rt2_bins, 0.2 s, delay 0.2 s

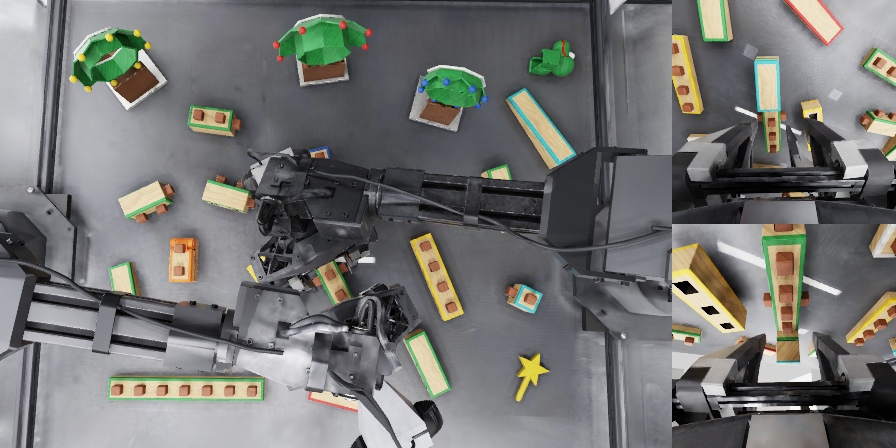R -19 -11 70, -44 -24 -87, 48 -88 0, 51. L -79 -24 129, 1 4 -100, -47 88 3, 50. Camera -7 -11 712, 9 -1 -100, 2 -100 1

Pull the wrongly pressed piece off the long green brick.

0 128 128 128 128 128 128 31 128 127 120 128 128 127 32
